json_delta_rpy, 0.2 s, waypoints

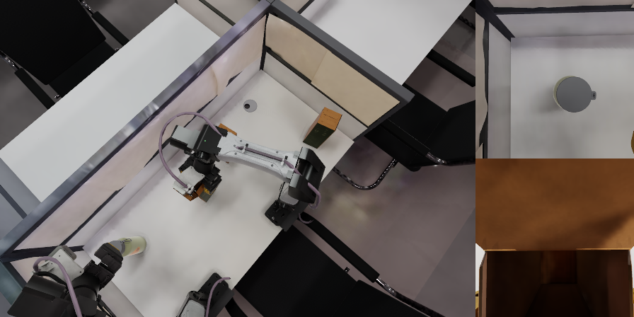R 260 -49 188, -6 49 -87, 99 11 0, 66. L 278 281 317, 48 2 -88, 1 -100 -1, 94. Camera 75 -30 1009, 17 -19 -97, -74 -67 0

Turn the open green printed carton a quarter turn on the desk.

{"right": {"position": {"x": 0.3, "y": 5.6, "z": -4.0}, "rotation": {"roll": 1.6, "pitch": 1.0, "yaw": 0.5}, "grip": 0.67}, "left": {"position": {"x": 0.0, "y": 0.0, "z": 0.1}}}
